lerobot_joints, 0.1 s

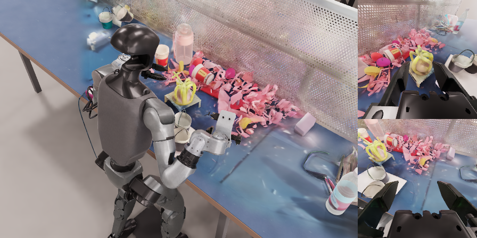R joints 10 -38 -67 -49 16 73 83, 177 -270 200, 73 35 -59, 42 -91 -3, 82. L joints -11 23 27 -44 -8 56 -68, 257 128 164, 63 -72 -29, -75 -66 2, 48. Camera -462 -707 1116, 46 48 -74, 72 -69 0
{"right_j1.pos": 10.1, "right_j2.pos": -37.6, "right_j3.pos": -66.7, "right_j4.pos": -49.1, "right_j5.pos": 15.9, "right_j6.pos": 73.1, "right_j7.pos": 83.1, "right_grip.pos": 100, "left_j1.pos": -11.1, "left_j2.pos": 22.8, "left_j3.pos": 27.5, "left_j4.pos": -44.2, "left_j5.pos": -7.7, "left_j6.pos": 56.0, "left_j7.pos": -68.2, "left_grip.pos": 58}

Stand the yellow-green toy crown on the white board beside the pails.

{"right_j1.pos": 10.1, "right_j2.pos": -37.6, "right_j3.pos": -66.7, "right_j4.pos": -49.1, "right_j5.pos": 15.9, "right_j6.pos": 73.1, "right_j7.pos": 83.1, "right_grip.pos": 100, "left_j1.pos": -12.2, "left_j2.pos": 22.3, "left_j3.pos": 25.2, "left_j4.pos": -43.5, "left_j5.pos": -6.9, "left_j6.pos": 55.8, "left_j7.pos": -66.7, "left_grip.pos": 58}
